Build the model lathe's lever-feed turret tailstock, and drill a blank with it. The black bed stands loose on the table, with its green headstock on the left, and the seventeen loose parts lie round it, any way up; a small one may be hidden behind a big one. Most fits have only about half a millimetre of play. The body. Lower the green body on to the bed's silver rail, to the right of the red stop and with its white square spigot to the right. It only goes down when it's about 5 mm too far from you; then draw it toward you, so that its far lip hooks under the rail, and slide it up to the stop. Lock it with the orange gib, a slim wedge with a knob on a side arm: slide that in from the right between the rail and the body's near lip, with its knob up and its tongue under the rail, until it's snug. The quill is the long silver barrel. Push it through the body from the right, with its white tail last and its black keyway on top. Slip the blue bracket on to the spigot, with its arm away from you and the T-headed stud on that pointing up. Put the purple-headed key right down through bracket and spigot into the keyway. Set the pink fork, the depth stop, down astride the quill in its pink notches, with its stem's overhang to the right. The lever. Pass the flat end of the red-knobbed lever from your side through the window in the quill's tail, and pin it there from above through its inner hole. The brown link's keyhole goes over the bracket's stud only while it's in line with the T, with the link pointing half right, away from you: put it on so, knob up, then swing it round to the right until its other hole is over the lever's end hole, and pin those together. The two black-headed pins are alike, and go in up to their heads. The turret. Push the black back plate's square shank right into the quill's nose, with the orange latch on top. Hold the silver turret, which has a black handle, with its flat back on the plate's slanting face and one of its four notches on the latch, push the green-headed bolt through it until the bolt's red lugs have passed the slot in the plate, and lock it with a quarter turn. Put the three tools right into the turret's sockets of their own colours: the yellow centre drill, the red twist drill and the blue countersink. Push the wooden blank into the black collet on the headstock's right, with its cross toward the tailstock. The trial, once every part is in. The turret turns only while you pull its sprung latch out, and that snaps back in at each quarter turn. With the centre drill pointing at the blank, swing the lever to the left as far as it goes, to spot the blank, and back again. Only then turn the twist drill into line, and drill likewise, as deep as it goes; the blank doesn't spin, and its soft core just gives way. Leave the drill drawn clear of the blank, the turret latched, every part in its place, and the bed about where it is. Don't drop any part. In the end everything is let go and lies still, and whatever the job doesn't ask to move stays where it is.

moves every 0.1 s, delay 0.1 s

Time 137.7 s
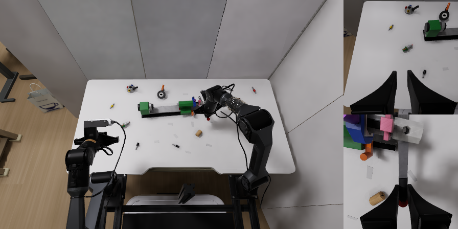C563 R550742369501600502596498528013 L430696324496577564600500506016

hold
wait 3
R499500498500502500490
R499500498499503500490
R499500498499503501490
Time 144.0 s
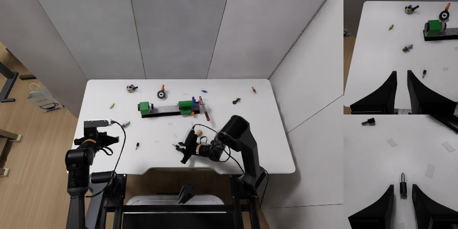C563 R510756330429563533544503590028 L430696324496577564600500506016

R498499502
hold
hold
hold
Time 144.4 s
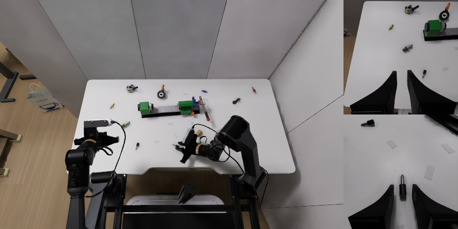C563 R509755331429562534545503589028 L430696324496577564600500506016

hold
R500500500500500500472
R500500500500500500472
R500500500500500500487
R500500500499500500491
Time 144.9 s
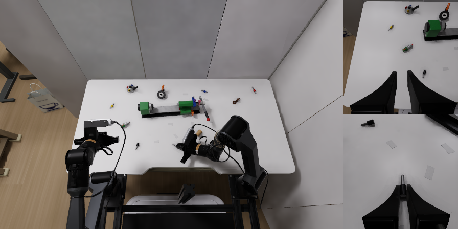C563 R509755331429562534545503589010 L430696324496577564600500506016

R500500500500500500491
R501500500500500500491
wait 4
R501491500499501500491
R501483501
R507478508494509500491
R513478514489516500491
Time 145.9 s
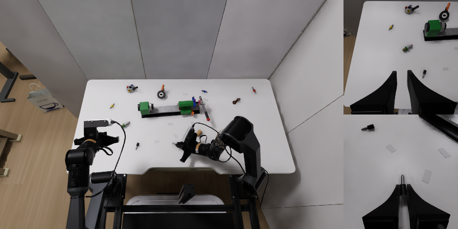C563 R509752332429562535546502589010 L430696324496577564600500506016

R519479522483525501491
R522480529480532502491
R523481532478535504491
R523482531478536506491
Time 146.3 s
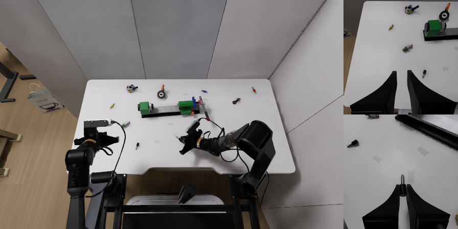C563 R514745338439568541567516572010 L430696324496577564600500506016

R522483529478536507491
R521484528478535508491
R521484528478535509491
R521484527478535510491
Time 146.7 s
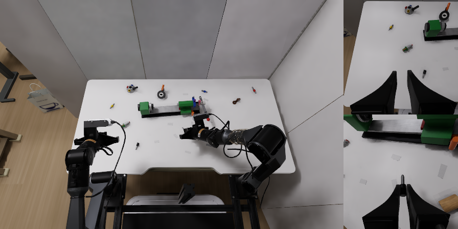C563 R521739348452574546587535535010 L430696324496577564600500506016

R520485525479534511491
R519485525479534511491
R518485524479533512491
R518485524478534512491
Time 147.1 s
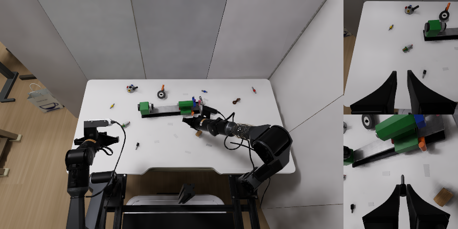C563 R527735357461581545587548490010 L430696324496577564600500506016

R519485523479532513491
R519486522478533513491
R518488522477532514491
R517489521476532514491
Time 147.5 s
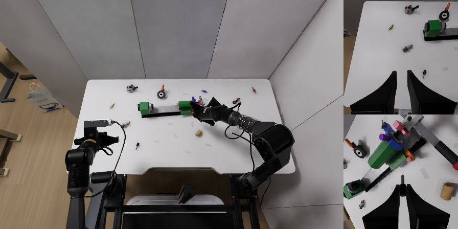C563 R532729366466585540568552449010 L430696324496577564600500506016

R518490521476531514491
R517489520476531515491
R517490521476530515491
R517489521475530516491
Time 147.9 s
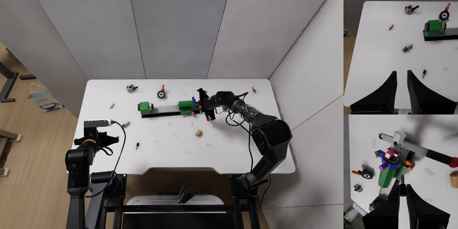C563 R538725375465589530537543417010 L430696324496577564600500506016

R517490521475529517491
R517490521474529518491
R515493519476525516491
R514496517478521515491
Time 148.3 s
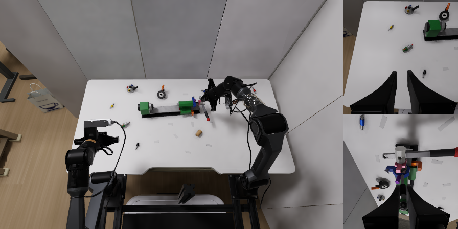C563 R543722384458588521500523403010 L430696324496577564600500506016

R509508509484513510491
R504519503490507506491
R500520499495503503491
R499517498497501502491
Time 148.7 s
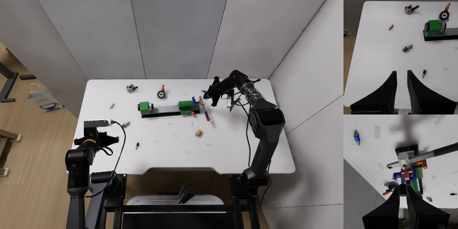C563 R546725388452587514483506402010 L430696324496577564600500506016

R500510499
R501505499
R501502498
R501501498
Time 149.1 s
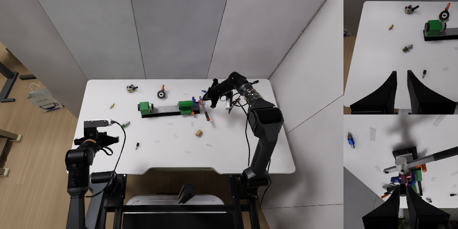C563 R546728388451586513483505402010 L430696324496577564600500506016

R501502498
R501501498
R501501498
hold
hold
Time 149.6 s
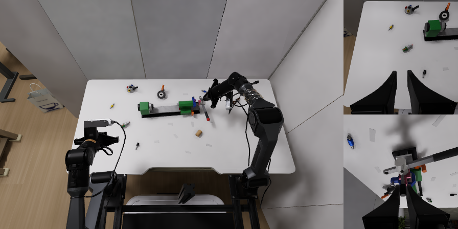C563 R546728387451586513482504402010 L430696324496577564600500506016

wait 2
R500501501
R500503501501500501491
R500504501
R500506500
R500504501
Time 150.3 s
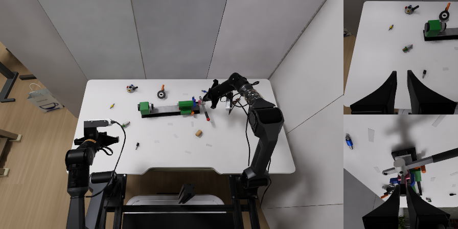C563 R546729387450586513483504402010 L430696324496577564600500506016

R500503501
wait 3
R500501501
R500502502
R499501502
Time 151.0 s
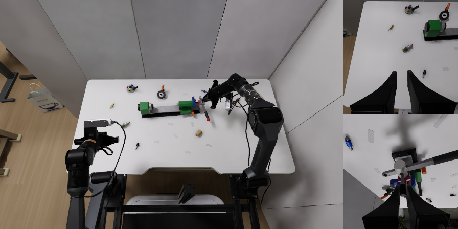C563 R546730387450586513483504402010 L430696324496577564600500506016

R499500502
R500499502
R500498502
R499498502
R500498502
hold
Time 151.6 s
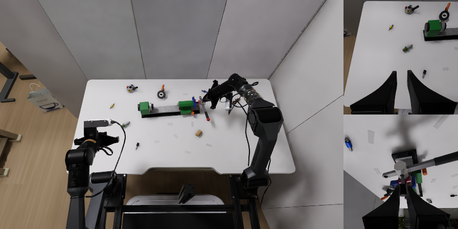C563 R546731388450586513482504402010 L430696324496577564600500506016

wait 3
R500501500
R500502500
R500504500
R500505500
R500507500
R500509499
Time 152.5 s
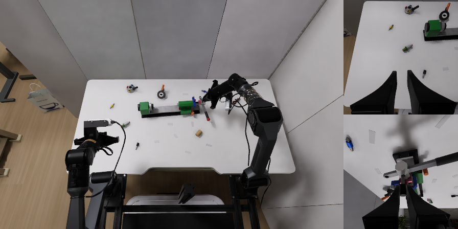C563 R546731388450586513482505402010 L430696324496577564600500506016

R500508499
R500510499
R500511499
R500509500
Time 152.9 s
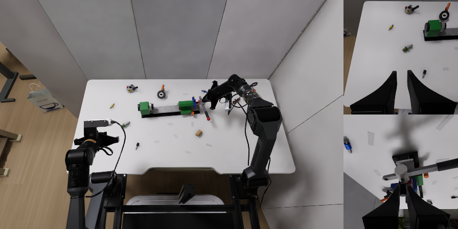C563 R546733388450586513483505402010 L430696324496577564600500506016

R500508500
R500507499
R500506499
R500507499
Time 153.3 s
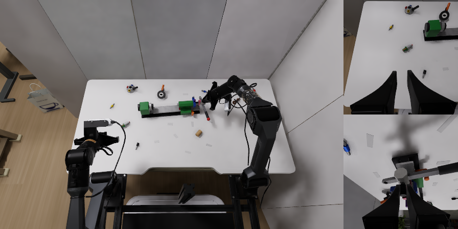C563 R546735388450585513483504402010 L430696324496577564600500506016

R500506500
R500504499
R500503499
R500503499
R500503500
R500503499
R500503499
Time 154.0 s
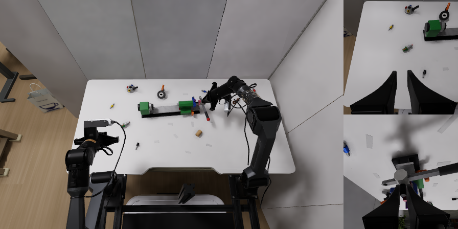C563 R546735388449585513483504402010 L430696324496577564600500506016

R500503500
R500500500
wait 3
R500500500500500500514
R500500500500500500508
hold
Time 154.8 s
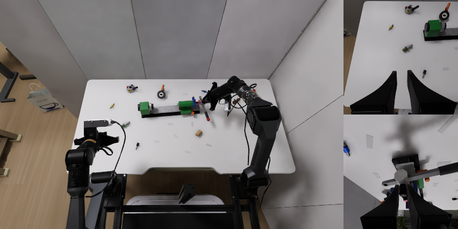C563 R546736388449585513482505402016 L430696324496577564600500506016

hold
hold
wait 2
R505492497
R510484496
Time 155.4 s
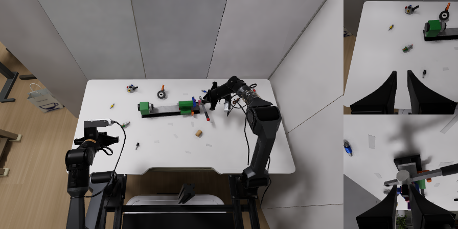C563 R546736389450585514482506402018 L430696324496577564600500506016

R517483497504493498500
R524484500510486496500
R529491504516476492500
R531496506520469490500
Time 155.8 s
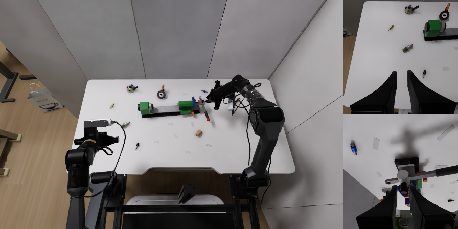C563 R551733388450586514490510401018 L430696324496577564600500506016

R532499507522465489529
R533500507523464489529
R533502507522464488516
R532504507521464487500
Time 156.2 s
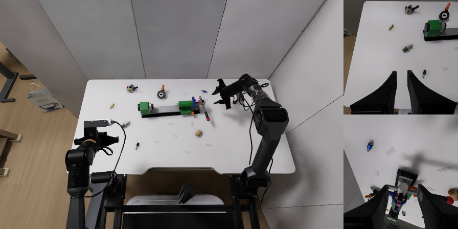C563 R562733390454587516528532410045 L430696324496577564600500506016

R532505508520463487500
R532505508520463487500
R532505508520463487500
R532505507519463487500
